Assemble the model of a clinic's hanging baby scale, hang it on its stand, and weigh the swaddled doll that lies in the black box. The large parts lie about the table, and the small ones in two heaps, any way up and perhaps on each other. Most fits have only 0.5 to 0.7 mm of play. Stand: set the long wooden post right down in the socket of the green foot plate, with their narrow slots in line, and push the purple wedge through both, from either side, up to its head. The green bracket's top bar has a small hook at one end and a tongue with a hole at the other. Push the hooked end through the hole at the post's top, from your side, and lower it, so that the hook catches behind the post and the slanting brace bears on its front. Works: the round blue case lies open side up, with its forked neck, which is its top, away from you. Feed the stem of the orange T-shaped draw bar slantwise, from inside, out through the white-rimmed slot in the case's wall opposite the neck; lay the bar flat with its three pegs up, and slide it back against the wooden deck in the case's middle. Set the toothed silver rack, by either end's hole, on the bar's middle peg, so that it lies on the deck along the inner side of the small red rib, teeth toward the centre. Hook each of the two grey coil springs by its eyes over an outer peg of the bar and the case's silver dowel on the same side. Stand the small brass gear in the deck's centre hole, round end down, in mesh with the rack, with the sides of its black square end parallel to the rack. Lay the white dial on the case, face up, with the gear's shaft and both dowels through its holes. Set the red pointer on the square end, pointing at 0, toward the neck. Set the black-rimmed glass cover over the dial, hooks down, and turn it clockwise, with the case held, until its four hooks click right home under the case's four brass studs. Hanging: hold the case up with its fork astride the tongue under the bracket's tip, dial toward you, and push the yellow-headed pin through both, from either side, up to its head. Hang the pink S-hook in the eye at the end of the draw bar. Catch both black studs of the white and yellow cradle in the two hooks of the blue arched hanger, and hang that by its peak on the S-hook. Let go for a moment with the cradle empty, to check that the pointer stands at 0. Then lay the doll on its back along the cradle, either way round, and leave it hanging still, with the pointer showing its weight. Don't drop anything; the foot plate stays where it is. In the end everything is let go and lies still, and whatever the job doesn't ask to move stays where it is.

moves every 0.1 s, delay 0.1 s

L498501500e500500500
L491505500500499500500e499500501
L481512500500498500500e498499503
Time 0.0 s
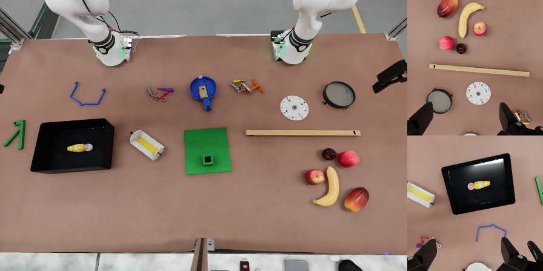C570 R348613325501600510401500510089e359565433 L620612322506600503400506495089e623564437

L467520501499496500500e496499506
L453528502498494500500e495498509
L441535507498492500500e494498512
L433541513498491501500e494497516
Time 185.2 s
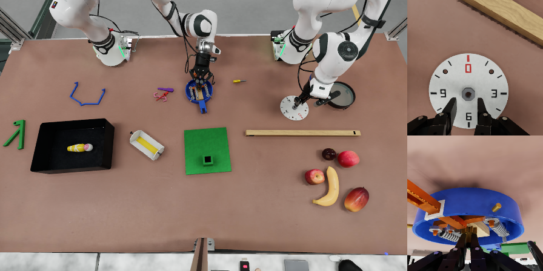C570 R488725397484564425598500480010e420592434 L617721373500600500411500454031e622563444

R500501501501500500516 L500500500500500500507
R500501501501500500516 L500500500500500500506
R500499499500500500506
R499499499
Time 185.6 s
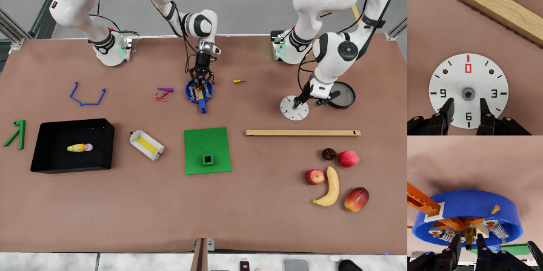C570 R488726398485565426598500480026e420592434 L617721373500600500411500454038e622563444

R499499499
R499499499
R499499499
R499499499
R499499499
R499499499
R499498499 L500505501
R499498499 L500509501
R500495502 L500519502
R500493505 L500529502
R500483511 L499533501
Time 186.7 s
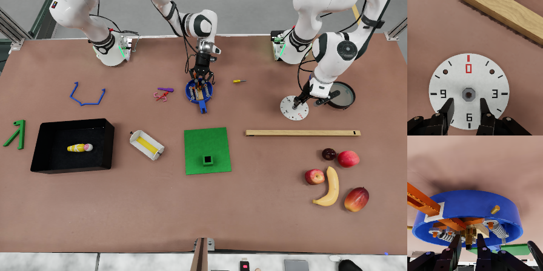C570 R488726398485565426598500480025e420592435 L618723373500600499411500455038e622563442

R499474516501501499500 L499534501
R490459518503503497500 L499528499
R480445517506505495500 L499522497
R457438508510508493500 L499515495
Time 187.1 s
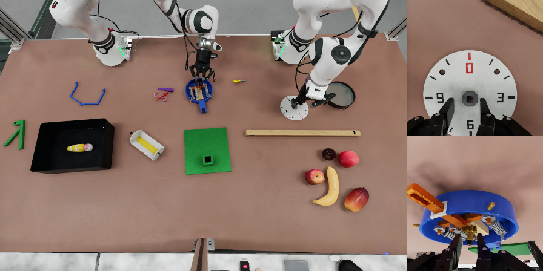C570 R489722402483568428597498476025e417589436 L618730375500600499411500455038e623565434

R438436500514510491500 L499510494
R416446490517513490500 L498507494
R401456484517515489500 L498506494
R391472484517516490500 L499506495
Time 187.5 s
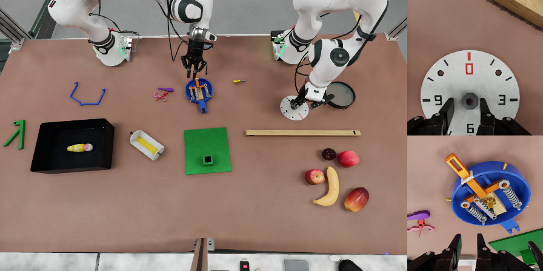C570 R476707403481580443592494460025e400575440 L618731374500600499411500455038e623566431

R388485486517517490500 L499506496
R392500488517518491500 L499506497
R399509489517518492500 L499504498
R418515492515516493500 L500502499
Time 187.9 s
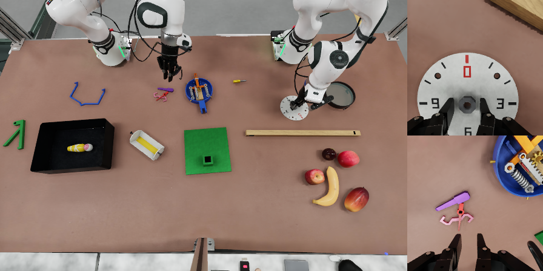C570 R446704398479591465580496440025e377564449 L617733373500600500411500454038e623566429

R434518494513513494500
R457515498509508496500 L501498501
R474512500505504498500 L501497501
R487506502 L501497501
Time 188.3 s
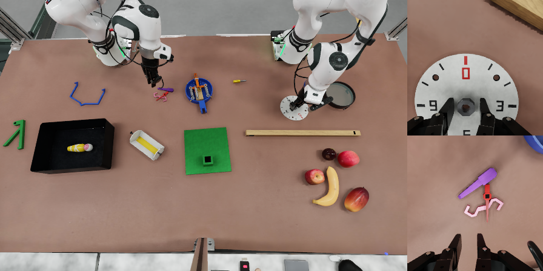C570 R428710395480596481569500428025e370563452 L617734373500600500411500454038e623567427

R493502503 L500497501
R496501503 L500497501
R496501503 L500497501
R496501503 L500497501
R496501503 L500497501
R496500502 L500497501
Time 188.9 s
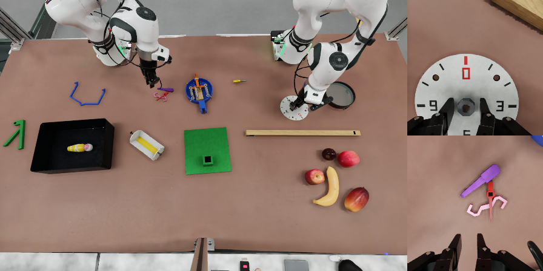C570 R426711395480596482568500427025e370563452 L617734373500600500411500454038e623567427

R497499501 L500497501
R498498500 L500498501
R499497500 L500498502
R499497500 L500499502
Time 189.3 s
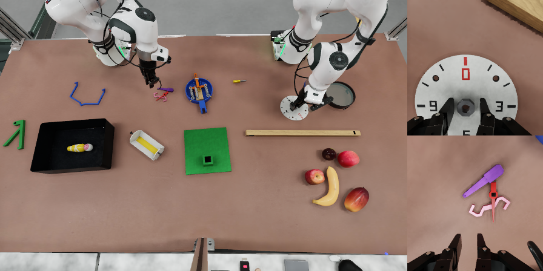C570 R425712395481597483569501428025e369563452 L617733373500600500411500454038e623567427

R499497500 L500499503
R499498500 L500500502
hold
hold
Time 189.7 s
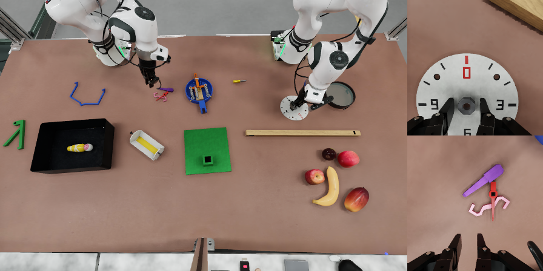C570 R425711395481596482570500428025e369563453 L618733373500600500411500454038e623567428

hold
L500500500500500500462
L500500500500500500462
L500500500500500500464
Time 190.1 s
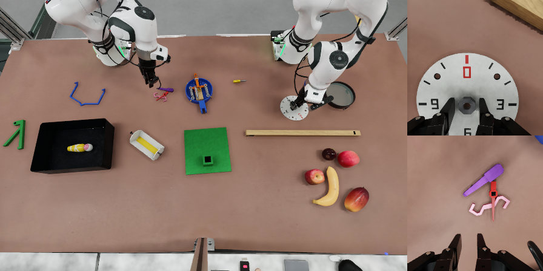C570 R425711395481596482570500428025e369563453 L617733373500600500411500454030e623567428

L500500500500500500477
L500500500500500500477
L500500500500500500477
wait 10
L500497500
L500494500
L497485498
L494477498
L481464494500501500490
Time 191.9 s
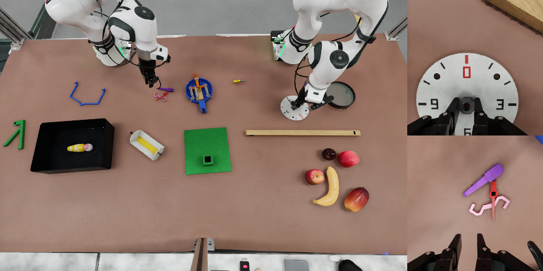C570 R425711395481596482570500428025e369563453 L617732373500600500411500454024e623566430

L469455490500502500490
L449451486500503501490
L433451483500503501490
L418458485500503501490
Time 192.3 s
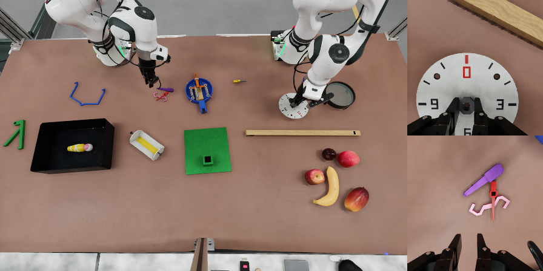C570 R425711395481596482570500428025e369563453 L609721371502600500409501458024e621563442

L409467489501503501490
L403477497502503502490
L401484504502503502490
L403491516503503503490
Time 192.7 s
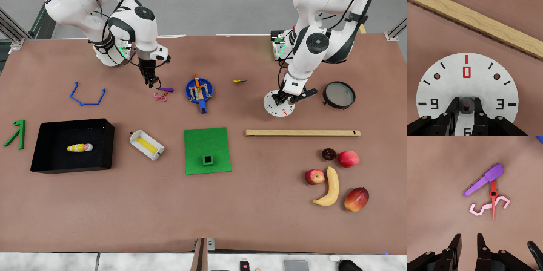C570 R425711395481596482570500428025e369563453 L585710369503600497407501462024e618562450

L404496525504503503490
L407501536505503502490
L409505543505503502490
L409508545505503502490
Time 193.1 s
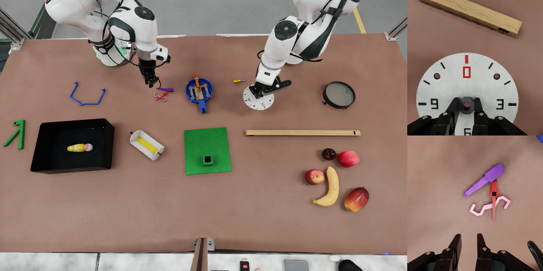C570 R425711395481596482570501428025e369563453 L559706377502600495406501467024e615562451

L409510544505504502490
L407512536505504501490
L403514529505504500490
L398518522505505500490
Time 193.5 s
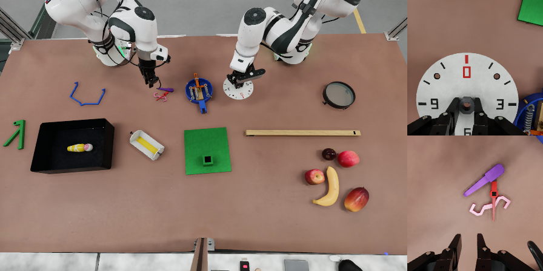C570 R425711395481596482570501428025e369563453 L536705390501600495404499471024e609564447

L394522518506505500490
L398528516507505500490
L403533514507504500490
L420535510506503499490
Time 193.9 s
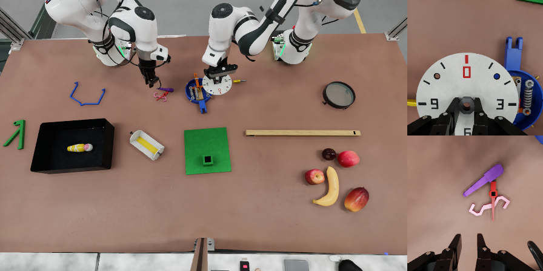C570 R425711395481596482570500428025e369563453 L509707397500600495403499477024e599569435

L436535505505503499490
L457530501504501499490
L472525498504500499490
L483518496503499499490
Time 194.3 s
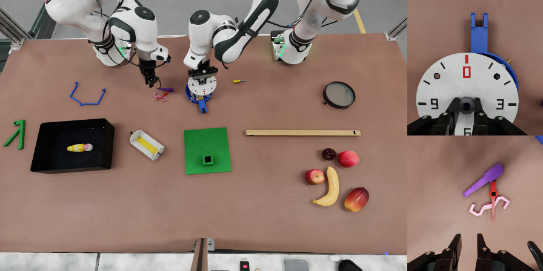C570 R425711395481596482570501428025e369563453 L493714401500600497402500481024e587577426

L489512496
L491509497
L492509498
L493509498
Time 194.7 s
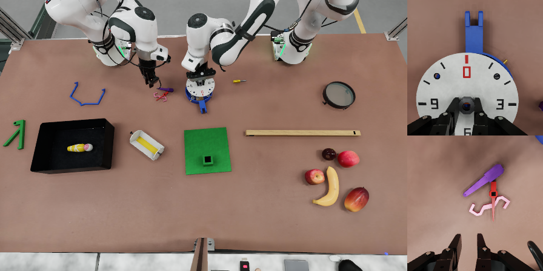C570 R425711395481596482570501428025e369563453 L491715400500600498402500481024e585579424

L493510498
L493509499
L494509499
L495506500
